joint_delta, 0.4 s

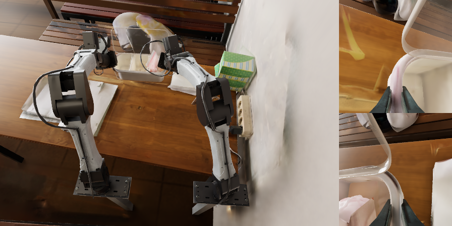R joints 25 131 111 -26 2 31, 559 24 117, 65 26 -71, 1 -94 -34, 11. L joints 10 119 93 -22 19 -6, 550 273 118, 67 -21 -71, 3 -95 31, 11. Camera -148 -18 823, 52 1 -86, 6 -100 3

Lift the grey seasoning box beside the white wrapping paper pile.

R512540560496560537489 L510606661440563543489
